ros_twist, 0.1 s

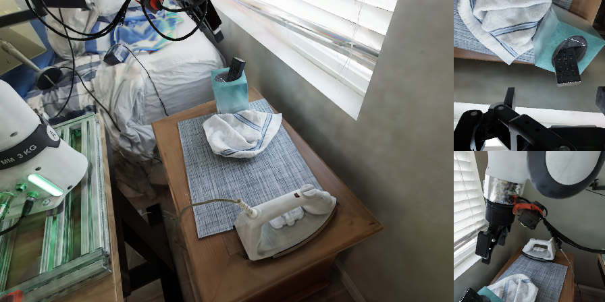R 464 113 301, 33 4 -94, -10 99 1, 87. Camera 280 -492 557, 17 65 -74, 91 -40 -14

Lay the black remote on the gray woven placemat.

twist: {linear: {x: 0.036, y: 0.056, z: -0.088}, angular: {x: -0.05, y: -0.03, z: 0.14}}
gripper: {position: 0.087}
